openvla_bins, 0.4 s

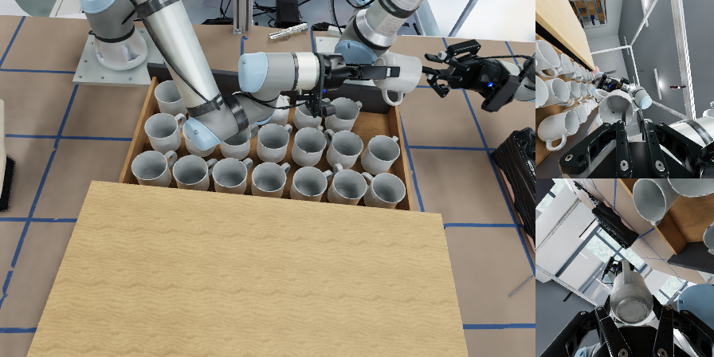R 263 -235 763, 98 -7 21, -22 -33 92, 75. L 349 -251 761, -96 -9 -25, 25 -68 -69, 26. Camera 795, 7 -49 -87

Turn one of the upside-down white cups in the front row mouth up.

128 128 128 128 128 128 100 111 126 123 128 128 128 75
